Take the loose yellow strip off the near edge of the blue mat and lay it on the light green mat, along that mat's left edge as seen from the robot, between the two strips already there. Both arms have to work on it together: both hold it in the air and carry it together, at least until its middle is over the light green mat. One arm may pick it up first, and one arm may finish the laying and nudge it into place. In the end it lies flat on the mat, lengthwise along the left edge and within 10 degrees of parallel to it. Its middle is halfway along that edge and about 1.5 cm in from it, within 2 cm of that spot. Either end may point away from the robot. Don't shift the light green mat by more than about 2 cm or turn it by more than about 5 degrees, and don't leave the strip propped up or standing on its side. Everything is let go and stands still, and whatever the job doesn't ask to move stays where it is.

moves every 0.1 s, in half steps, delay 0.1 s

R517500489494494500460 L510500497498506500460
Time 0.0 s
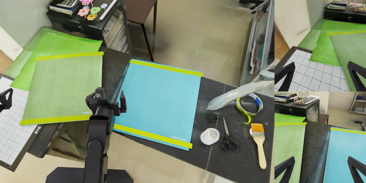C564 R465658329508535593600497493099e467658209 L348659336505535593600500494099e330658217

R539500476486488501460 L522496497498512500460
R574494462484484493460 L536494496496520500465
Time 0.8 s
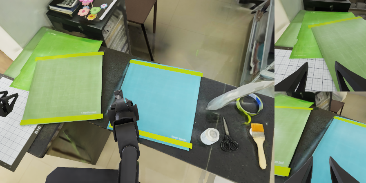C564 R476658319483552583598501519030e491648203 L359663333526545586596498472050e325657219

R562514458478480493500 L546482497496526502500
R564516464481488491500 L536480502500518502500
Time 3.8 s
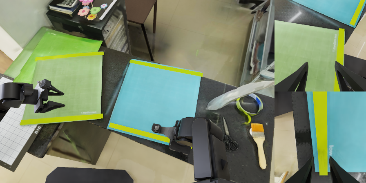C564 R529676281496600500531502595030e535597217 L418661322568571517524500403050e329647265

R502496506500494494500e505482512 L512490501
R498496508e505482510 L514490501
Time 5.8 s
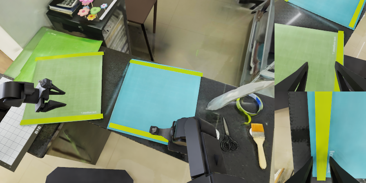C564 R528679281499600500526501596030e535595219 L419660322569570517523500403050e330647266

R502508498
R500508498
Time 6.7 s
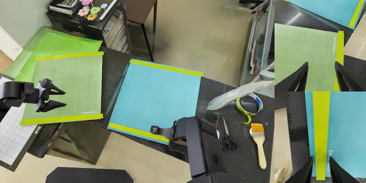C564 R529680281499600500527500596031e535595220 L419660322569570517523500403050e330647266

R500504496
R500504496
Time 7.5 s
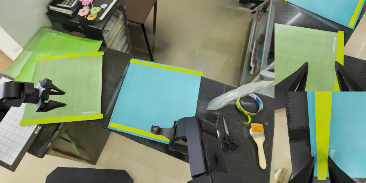C564 R529680282499600500527500596024e535594220 L419660322569570517523500403050e330647266

R496504498500500502492
R496504496500500502492
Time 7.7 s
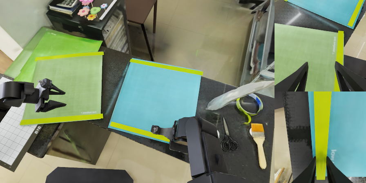C564 R529680282500600500527500596019e536594220 L419660322569570517523500403050e330647266

R496504496498500502495
R494502496498500502495
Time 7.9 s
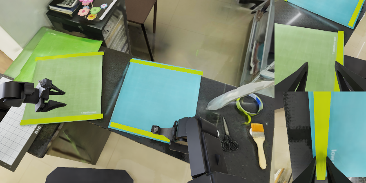C564 R529680282500600500527500596018e536594220 L419660322569570517523500403050e330647266

R496492498500500500506 L510500497500506502500
R496482498 L522498495498510504500
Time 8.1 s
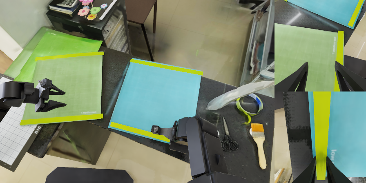C564 R529679282500600500528500596018e536594220 L419660322569571516523500403050e330646266

R488468505 L542496492498518506500
R481456513 L553496489498522506500
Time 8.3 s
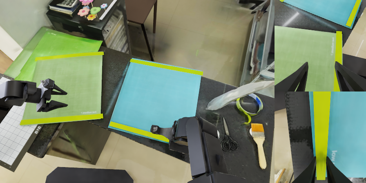C564 R528679281499600499529501596018e536594220 L422660322568572513518500402050e332645269

R470454534502494498500 L550500491498520506500
R459454554506490498500 L542502492498518506500
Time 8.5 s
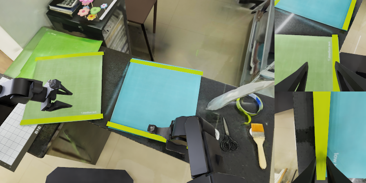C564 R526677281499600497529503596018e536594220 L428659320568573507510501400050e336643273

R451462563508490502500e498498538 L532506492498516506500
R437478556506490504500e494508542 L534506494498516506500
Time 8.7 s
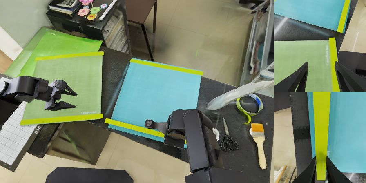C564 R524673285501600497528502596018e536594222 L431659320567574503504501400050e338642275

R441482553502490500500 L536504492498516506500
R439482554504492502500 L536504494498514506500
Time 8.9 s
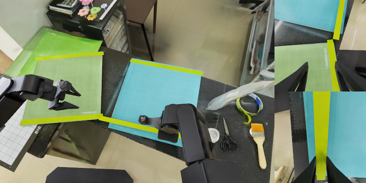C564 R518672290500600497525503597018e535595227 L435660319565576498497501400050e342640279

R439484558506492504500 L536508492498514506500e524472535
R443484553504492502500 L534516492498516508500e524468537
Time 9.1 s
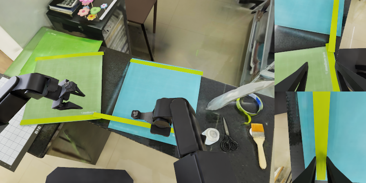C564 R512672294500600498523502597018e533598231 L439660318564577495491500400050e345637282

R445484555506492502500 L528520494500516508500
R453486549504494502500 L520526499498508504500
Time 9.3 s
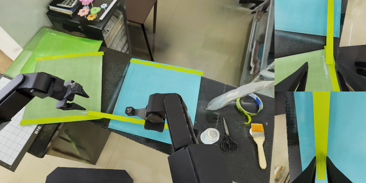C564 R506671299500600498520502598018e531600235 L443661317561578491485500401050e347634285

R466488536 L506534500
R474488536504496500500 L496536500
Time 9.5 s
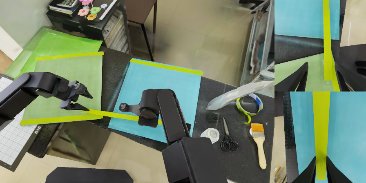C564 R502671302500600498519502598018e530602239 L445663317561579489483500402050e349633287

R478488529504496502500e497488526 L496528498
R485488521e501480520 L498520496e492494506
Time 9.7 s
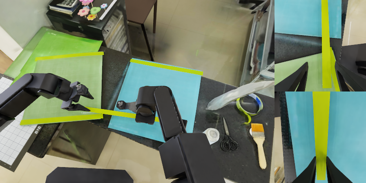C564 R499671305499600498518502598018e529603242 L445665317561579490483500401050e350633287

R501484512 L498522494e490492507
R504484508 L492522500
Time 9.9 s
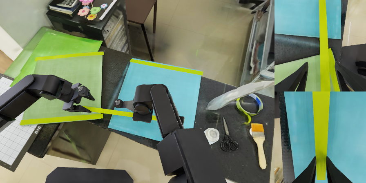C564 R497671306499600498517502599018e528602244 L446666316561578488482500402050e350633287

R504486508 L486522509
R504486508 L484524509
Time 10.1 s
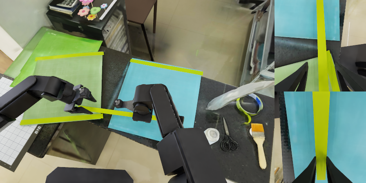C564 R497671306499600498517502599018e528602244 L447667315561578488481500402050e350632287

R504486508 L484524507
R504486506 L486524505
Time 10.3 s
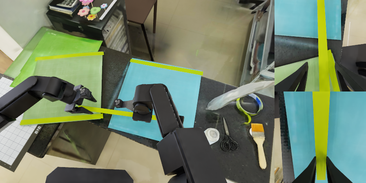C564 R497671306499600498517502599018e528602244 L447669316561578488482500402050e350632287

R506490504 L486520505
R504492502 L486514503e488496505
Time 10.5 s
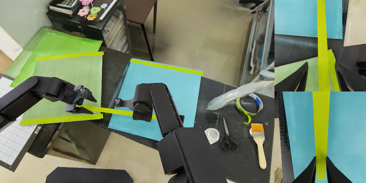C564 R498670307499600499517501599018e529601244 L447670316561578489482500402050e350632287

R502496502e504488502 L486510503e488496505
Re504490502 L484508507
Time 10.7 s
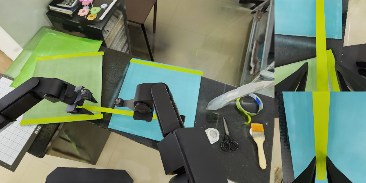C564 R498670307499600499517501598018e529601244 L447671315561579488481499402050e350632288

R504498498 L485504511
L484506509
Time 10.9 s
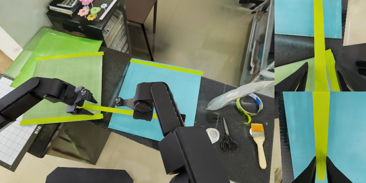C564 R498669307499600500517501599018e529600244 L447671315561579488481500402050e350632288

R498502498 L486504507
R500504498 L494502504
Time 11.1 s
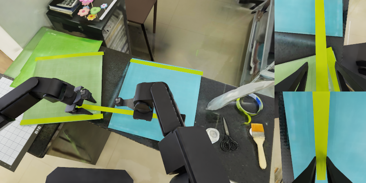C564 R498669307499600500517501599018e529600244 L446671316560579488482499402050e349632288

R500502498
hold
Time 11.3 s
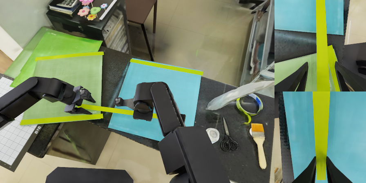C564 R498669307499600500517501599018e529600244 L445672316560579489482499402050e349632288

hold
hold
